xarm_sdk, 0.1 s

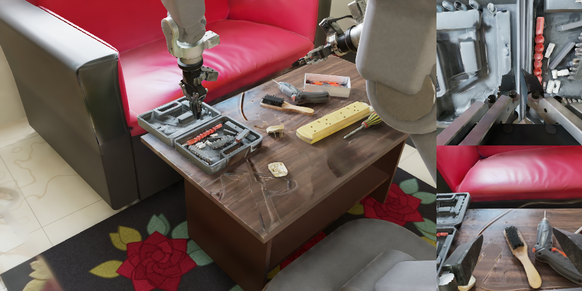R 423 -209 190, 81 13 -58, 16 -99 1, 88. L 535 102 58, 5 -11 -99, -100 -3 -4, 9. Camera -305 683 705, 63 -50 -59, -62 -79 0
right.set_servo_cartesian([423.3, -208.7, 190.5, 178.9, -54.6, 10.2])
right.set_gripper_position(850)
left.set_servo_cartesian([535.0, 101.8, 58.4, -177.5, -6.2, -88.6])
left.set_gripper_position(89)

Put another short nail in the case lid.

left.set_servo_cartesian([493.4, 112.0, 54.0, -179.5, -7.5, -90.6])
left.set_gripper_position(95)
